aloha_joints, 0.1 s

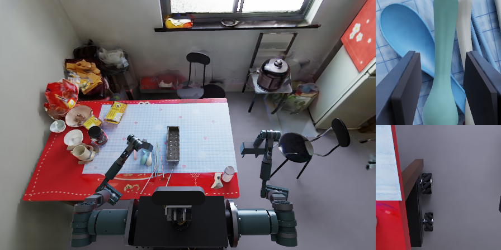R joints -70 74 101 -112 17 134 -3, 427 -416 124, 1 2 -100, -1 -100 -2, 80. L joints -111 -81 127 -105 -16 104 -24, 511 290 66, 21 -7 -97, -29 -96 0, 27. Camera -90 -40 1320, 54 2 -84, 0 -100 -2
[-1.933, -1.405, 2.214, -1.839, -0.282, 1.807, -0.428, 0.34, -1.229, 1.289, 1.758, -1.961, 0.300, 2.331, -0.055, 1.00]

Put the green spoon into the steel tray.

[-1.924, -1.404, 2.215, -1.816, -0.277, 1.778, -0.419, 0.33, -1.229, 1.289, 1.758, -1.961, 0.300, 2.331, -0.055, 1.00]
